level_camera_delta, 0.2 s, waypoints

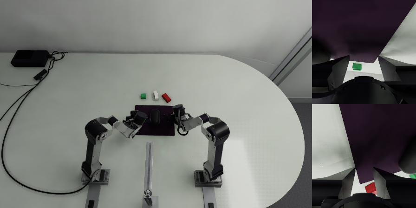R 114 1012 522, -22 78 58, -95 -31 4, 31. L -96 1015 528, 6 64 76, -99 11 -2, 60. Camera 1029, 1 85 52, 100 -1 0

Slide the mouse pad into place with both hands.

R500497498500498500499 L515505495498504497499
